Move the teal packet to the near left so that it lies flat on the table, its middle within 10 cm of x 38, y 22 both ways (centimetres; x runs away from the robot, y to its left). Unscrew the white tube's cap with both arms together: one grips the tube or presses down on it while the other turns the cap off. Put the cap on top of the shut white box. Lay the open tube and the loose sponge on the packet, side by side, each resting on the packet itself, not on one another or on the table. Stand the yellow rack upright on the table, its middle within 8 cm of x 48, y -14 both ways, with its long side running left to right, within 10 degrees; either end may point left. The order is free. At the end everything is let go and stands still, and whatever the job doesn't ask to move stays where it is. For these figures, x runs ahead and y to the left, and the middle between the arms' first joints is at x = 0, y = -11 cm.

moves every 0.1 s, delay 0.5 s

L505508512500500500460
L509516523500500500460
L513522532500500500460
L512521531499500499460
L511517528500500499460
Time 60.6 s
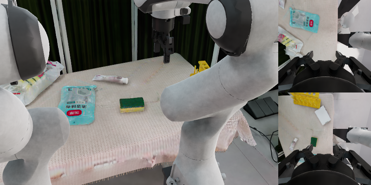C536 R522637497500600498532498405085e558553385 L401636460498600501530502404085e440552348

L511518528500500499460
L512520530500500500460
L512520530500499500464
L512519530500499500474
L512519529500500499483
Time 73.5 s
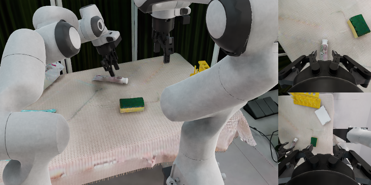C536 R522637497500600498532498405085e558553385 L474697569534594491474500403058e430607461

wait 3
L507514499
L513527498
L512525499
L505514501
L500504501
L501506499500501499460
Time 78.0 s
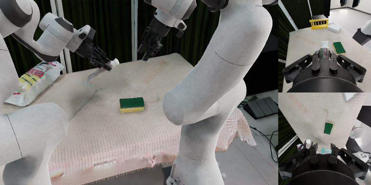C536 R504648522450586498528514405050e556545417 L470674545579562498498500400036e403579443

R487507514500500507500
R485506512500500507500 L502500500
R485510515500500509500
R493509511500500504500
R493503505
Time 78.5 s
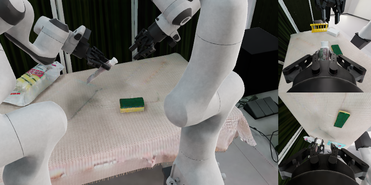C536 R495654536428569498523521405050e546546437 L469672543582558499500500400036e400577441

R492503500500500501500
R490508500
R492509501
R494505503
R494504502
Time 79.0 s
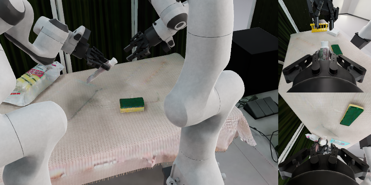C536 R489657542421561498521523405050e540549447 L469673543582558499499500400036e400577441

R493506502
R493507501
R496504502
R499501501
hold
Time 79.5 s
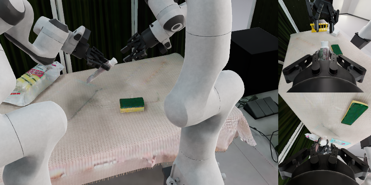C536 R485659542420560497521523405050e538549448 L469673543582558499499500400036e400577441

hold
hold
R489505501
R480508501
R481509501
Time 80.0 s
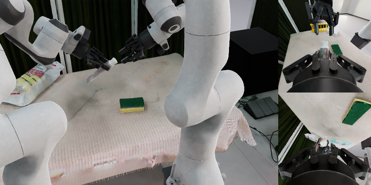C536 R483661542420560497521523405050e537550449 L469673543582558499499499400036e400577441

R487508501
R492506501
R493506500
R494506501500500500460
R496503502500500501460
R497502501500500501460
R498502500500500500464
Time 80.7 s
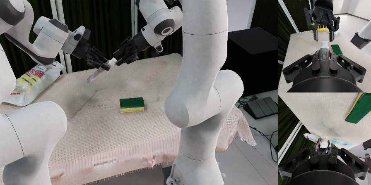C536 R477664542420560497521523405050e534551451 L469673543582558499499499400036e400577441

R499500501500500500473
R499500501500500500473
R499500501500500500473
hold
R500500501519486501490
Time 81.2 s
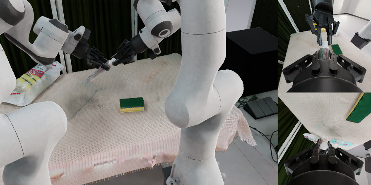C536 R475666542420560497520523405027e533552452 L469673543582558499499500400036e400577441

R500500500536473501490
R500500500527481501490
R501500500527480501490 L501500499
R500500500537473502490
R500500501526481502490
R500500501527480502490
R500499501537473501490
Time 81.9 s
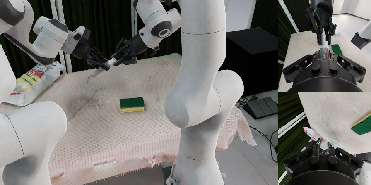C536 R474666542420560497540549423027e533552452 L469673543582558499500500400036e400577441

R500499501526481501490
R500499501527480502490 L501500498
R500499501537473502490 L501500498
R499500501527481502490 L502500498
R499500501528480502490 L503499498
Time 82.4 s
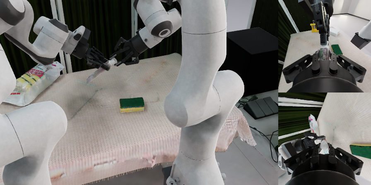C536 R475666542420560497560578481027e533552452 L469673543582558499500500400036e400577441

R498500501537473501490 L502499498
R498500501526481501490 L503498498
R500498501508494501490 L503499498
R502497501 L503499499
R506493501 L502499499
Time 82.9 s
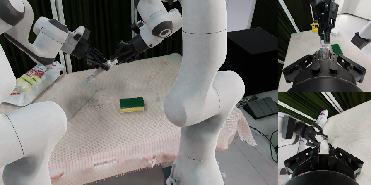C536 R475665542420560497552572546027e534552452 L468673543582558500500500400036e400577441

R510491501
R508492501
R504496500 L499501499
R499500498 L498500502
R500501498 L498499502
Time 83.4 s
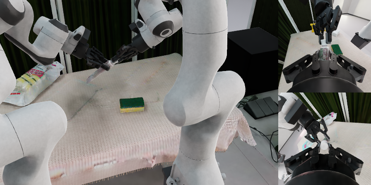C536 R476665542420560497539555574027e535552452 L469673543582558499500500400036e400577441

hold
hold
hold
hold
hold
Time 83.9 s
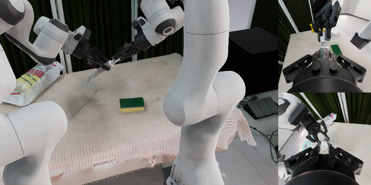C536 R478663543420559498538555574027e536551451 L469672542582558499499499400036e400577441

R513504495500500496490 L489501491504504503490
R526508491501500491490 L477503481508508507490
R534508488501500489490 L469502474508510509490
R531506487501500490490 L471501474507511508490
R531508488500500490490 L475502476507511508490
R532509489500501490490 L474503477507511508490
R532507489501500491490 L473502475507511508490
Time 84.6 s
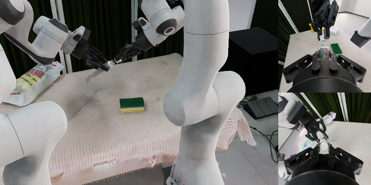C536 R482664542422563497541553574027e537551450 L466673541580560498495504400036e400576439

R532507489501500490490 L473501476507512507490
R531508488500500490490 L473502476506512507490
R531508488500500490490 L473502476505512507490
R531508488501500490490 L473502476505513507490
R533508489501500490490 L473502476505513507490
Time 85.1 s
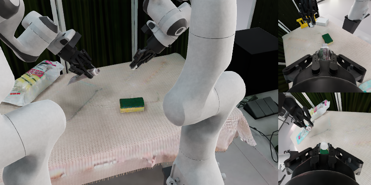C536 R498669536435576498550545574027e542548444 L452674528569572493474515405036e401567431

R531507489501500490490 L472502476505513507490
R532508489501500490490 L473502476504513507490
R532508488501500490490 L473502475503513506490
R531508488500500490490 L473502476503513506490
R532507489500501490490 L472502476503514506490
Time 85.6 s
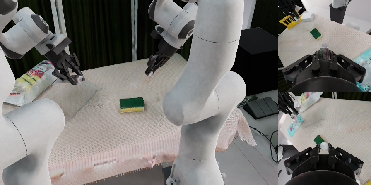C536 R515673530449586498557535575027e546546438 L437675517557581487451521416036e403560423

R532507490501501490490 L473501476503514506490
R532508489501500490490 L474501476502514506490
R531508488501500490490 L473502476502514506490
R532508489501500490490 L472502476501515505490
R532507489501500490490 L473502477501515505490
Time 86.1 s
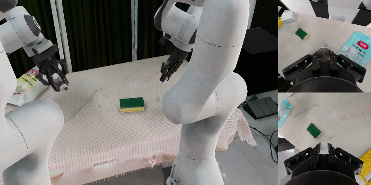C536 R531678524466594498562524575027e550545434 L423676505543588481429520432036e406555416

R532508489501500490490 L472502477500514505490
R531508490501500490490 L472502476500514505490
R529511490501500491490 L473502476500515505490
R527514491501500491490 L472502476500515505490
R517524495501500494490 L474505477499514504490
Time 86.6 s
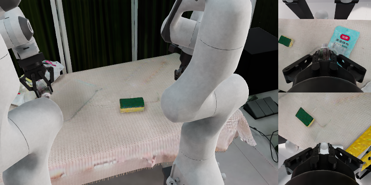C536 R548682518483598499565512575027e552545430 L409677493527593475412514454036e410551411

R507532498501500497490 L473508477498514504490
R500525501 L477518482498512503490
R499514502 L481524485499510503490
R499502502500500501517 L489531491499506501490
R499502502500500500517 L492530495500504501490
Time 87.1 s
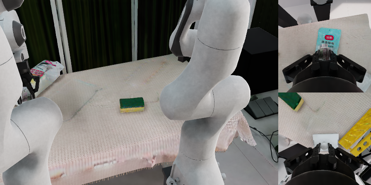C536 R563688513498600500566501575027e553545431 L394678481512595470402505480036e413549406

R499502501500500500517 L496522499
R499501501500500500511 L498517500
L499514499
L499515500
L500513500
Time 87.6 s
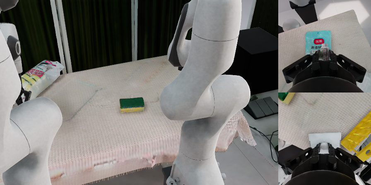C536 R564697513500600500566500575030e550547441 L385689473502594466400501497036e410551408

L500509501
L500508501
L499506501
L499506500
L499506501
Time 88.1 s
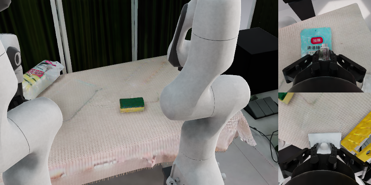C536 R564698513500600499566500575044e550547441 L384698472501594466400501498036e404554412

L500506501
L500505501499500500514
L500503500499500500514
L500502500500500500514
L500502500500500500508
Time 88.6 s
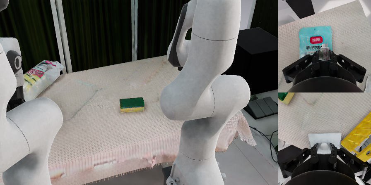C536 R564698513500600500566500575044e550547442 L384701472501594466400501498036e402555413

hold
hold
hold
R501477502 L502477501500499501500
R502454504501501500500 L504453502
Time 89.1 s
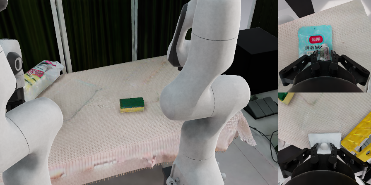C536 R564698513500600500566500575044e550547441 L384702473501594466400501498050e401556414

R507452513500507500500 L517452507501494503500
R513471519499512500500 L529474509502489503500
R514496529498514499540 L536502512503487503535
R513500532499515499540 L533505512503487503535
R512497530500515500537 L532501513503487504532
R514497529499515500528 L533501513503487504523
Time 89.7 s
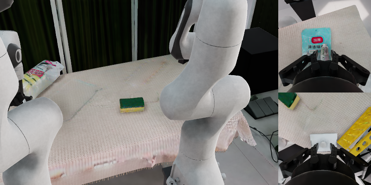C536 R564686515499600501568499573044e552545434 L385691474500594466400498496050e407553411

R514498529499515500519 L532501513503487504515
R515499531499515500510 L532501512503487504506
R514498531500515500500 L533502513503487503500
R515498530499515500500 L533503513503487503500
R514498530499515500500 L532503513503486503500
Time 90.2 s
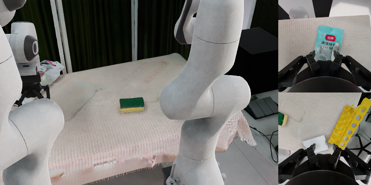C536 R571681529500600501585499553071e552546439 L402688480501596471404492473075e414550409

R514499530499515500500 L532502514503486503500
R510512521500510500500 L533502514503487503500
R507524512499506500500 L533502514502487503500
R502520503 L532502514502487503500
R501505503 L531502514503487503500
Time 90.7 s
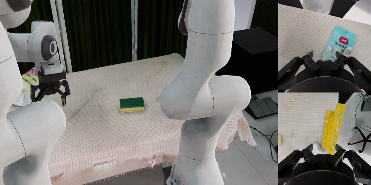C536 R579681545500600501596500527085e549551452 L418689487501597476414488450085e418550411

R499494501 L531503514503486502500
R501496498 L531503513503486502500
R501501498 L531502515503487502500
L531502515503487503500
L532502514503487502500
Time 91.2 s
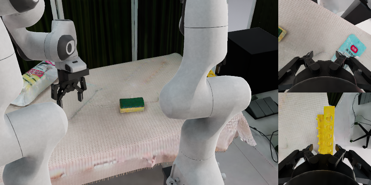C536 R582688553500600500599500514085e548557463 L435690494500598481430487430085e420552416

L532503514503487502500
L531503514503486502500
L531502514503486502500
L531502515503487501500
L531502515503487501500
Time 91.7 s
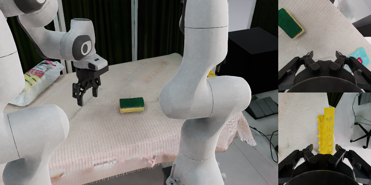C536 R582687553500600500599500514085e548556463 L452691500500599487451489414085e423554421

L531503515503486501500
L532503514503486502500
L531502514503486501500
L531502515503487501500
L517501510501493500500
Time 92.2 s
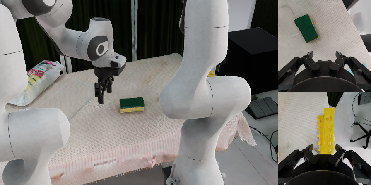C536 R582687553500600500599500514085e548556463 L469692507501600492474493404085e427558427

L515502508501494501500
L514502508501491500500
L520502509502492500500
L514502505501496500500
L504505504501498501500
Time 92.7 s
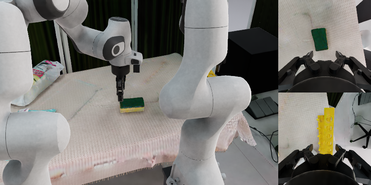C536 R582687553500600500599500514085e548556463 L485693514500600497498497400085e433563433

L501509503501498500500
L504511502
L504509502
L501506502500499501500
L502506502
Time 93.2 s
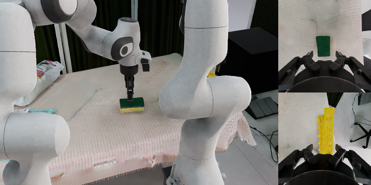C536 R582687553500600500599500514085e548556463 L492694517500600499508499400085e437566436

L503507501500499500500
L502505502
L500503502
hold
hold
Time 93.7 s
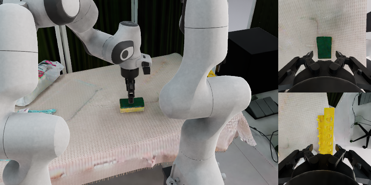C536 R582687553500600500599500514085e548556463 L493698517500600500510500401085e438568438

hold
hold
hold
R503510501500498500500 L502511500
R505520502 L504522500500499500500
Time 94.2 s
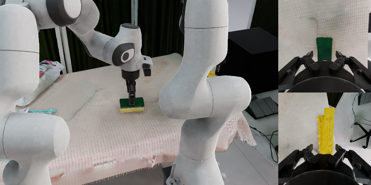C536 R582687553500600500599500514085e548556463 L493700518500600500511500401085e439569439

R504523503 L504524500
R501517503 L501516502
R498507503501499501460 L499505502501500500460
R500505502501499501460 L499503501501500500460
R501505501501500500460 L501503499500500500460
R500503501500500500460 L500501499500500500460
R499501501500500501460 L500499500500500500460
R499501501500500501460 L500500500500500500460
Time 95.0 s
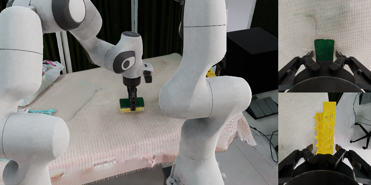C536 R583694553501600499599499516083e548559467 L494708518500600500512500401083e440573443

R499493501500500500460 L500492500500500500460
R499485501 L500484500500500500460
R500472500 L500463499
R500465499 L499450497
R501477499 L498465497
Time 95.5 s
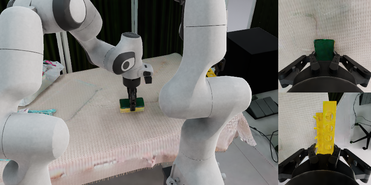C536 R584695553500600500599500516062e548559467 L494709518500600500512500401056e440573443

R500493499 L499490497
R500504499 L501508498
R500502501 L501504500
L499496501
L499498499
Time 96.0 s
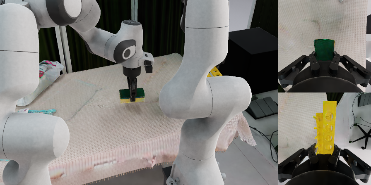C536 R584684553500600500599500516062e549556462 L494694518500600501512501401056e439567437

hold
hold
hold
hold
hold
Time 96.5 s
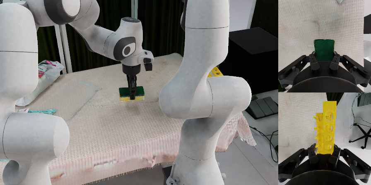C536 R584684553501600500599499516062e549555461 L494694518500600500512500401056e439566436

R490490496500503501490 L491500496500495500490
R480479493500507501490 L481500493500490500490
R477475491500507500490 L477499492500490500490
R478479490500507499490 L475498491500489500490
R478486490500508499490 L473499489500487500490
R471488490500510499490 L467499487500486500490
R469490489500510499490 L467499487501486500490
R469496488500510499490 L469499487501485500490
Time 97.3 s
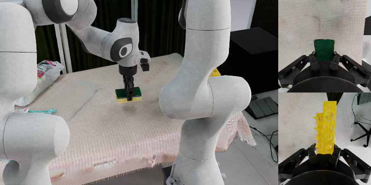C536 R578678552499600500599501510062e548553457 L489694516500600500521500402056e437564434

R469499488500511500490 L470499487500485500490
R469500489500511500490 L469499487500486500490
R469500490500511499490 L468498489500486501490
R469500490501510499490 L469498488501486501490
R468500489501510499490 L469499488500485500490
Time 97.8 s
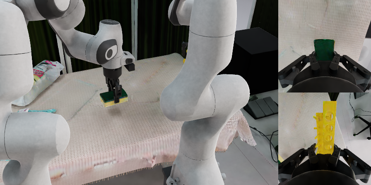C536 R564671547500600500600500493062e548548446 L474694511500600500544500410056e434559428

R469500488500511500490 L469499488500485500490
R469500489500511500490 L468499488500486500490
R468500490500511500490 L470498488501486500490
R468500489501511499490 L470498487501485500490
R469500490501510499490 L469499488500485500490
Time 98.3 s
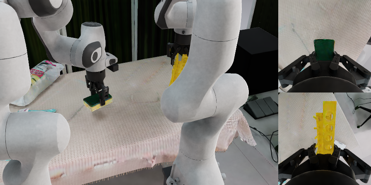C536 R547671541500600500596500473062e547547440 L458693505500600500566500425056e431554421

R469500489501510499490 L469499489500486500490
R469500490500511500490 L469499489500486500490
R468500490500511500490 L469499487501486500490
R467500490500511500490 L469498487501486500490
R467500489500511500490 L469498488500486500490
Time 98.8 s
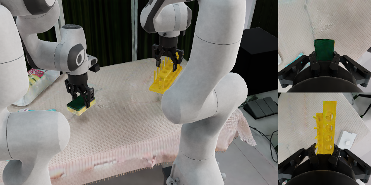C536 R530671535500600500589500454062e546546436 L441693498500600500584500446056e428551415

R468499489501510500490 L469499489500485500490
R468499489501510500490 L470499489500485500490
R468500489500511500490 L469499488500486500490
R468501489500511500490 L469498488500486500490
R468502490500511500490 L470502489500486500490
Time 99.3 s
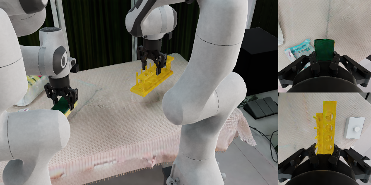C536 R514672530500600499578499437062e544545435 L425693492500600500595500470056e426549410

R466502490500511500490 L471506489500487501490
R466506491500510500490 L483519493500492501490
R468509492500510500490 L493530498500497500490
R469514492500510500490 L500526502
R470515492500510500490 L499514503
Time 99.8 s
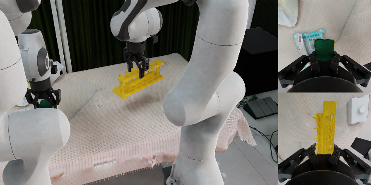C536 R497671523500600500564500423062e541545434 L409693487500600500600500496056e423548407

R470517492500510500490 L498501502500499501522
R471518492501509500490 L499502500500500501522
R474521493501508500490 L500502500500500500522
R479521495500507500490 L500501501500500500515
R487515498500504500490 L500500500500500500507
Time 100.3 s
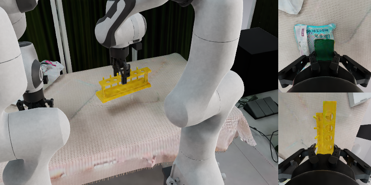C536 R481675518500600499548499412062e535547437 L402703484500600500600500506056e419551414

R493513501
R496513500
R498516500
R498514501500501500490
R498509501
